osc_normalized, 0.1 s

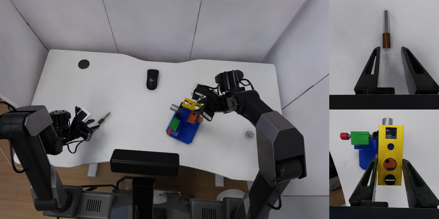R 366 -141 196, 21 53 -83, 93 -36 0, 36. L 306 288 43, 57 -41 -71, -58 -81 0, 30. Camera 40 -35 947, 37 2 -93, 9 -100 1

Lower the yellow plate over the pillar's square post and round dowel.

[-0.002, 0.004, -0.009, -0.004, 0.001, 0.015, 0.47, 0.000, 0.000, 0.000, 0.000, 0.000, 0.000, 0.35]
